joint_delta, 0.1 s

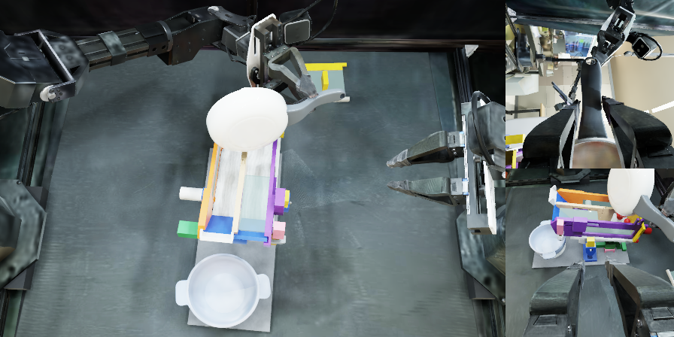R joints -10 -55 49 7 35 -8, 29 -192 306, 8 87 -48, 100 -8 1, 20. L joints 38 43 -19 -102 86 17, 161 -89 255, -69 -70 18, 23 3 97, 22. Camera -173 -23 868, 35 2 -94, 2 -100 -1

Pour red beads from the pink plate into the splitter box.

R500500500500500500501 L502527507445528495478
